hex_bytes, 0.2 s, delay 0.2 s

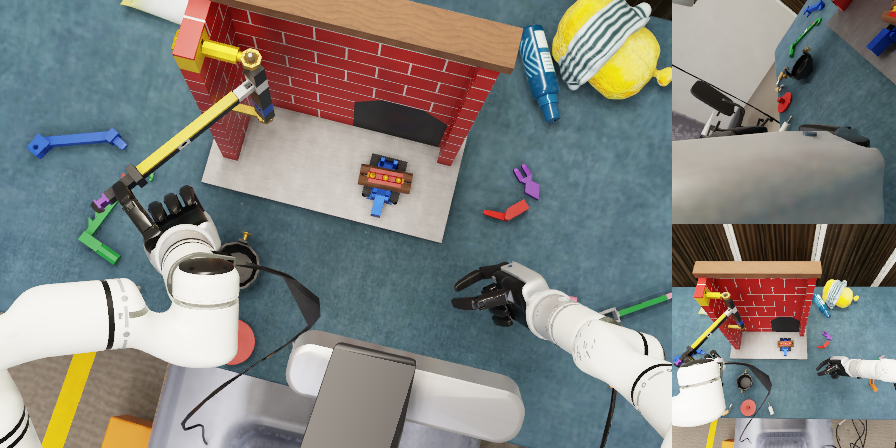R 165 1231 122, -97 26 -1, 21 81 54, 29, tips -13 75 129, -11 126 134, -17 90 80, -35 89 75, -54 94 72. L -246 1007 223, -81 2 58, 1 100 -1, 17, tips 20 75 128, 23 117 134, 24 86 78, 40 87 71, 58 93 65. Camera 1360, 0 98 18, 100 0 0

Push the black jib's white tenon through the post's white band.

800800800800800800A718008008008008008008008008008008008008008008008447F87ED800800800FFF800800800800800800800800800800800800800800800
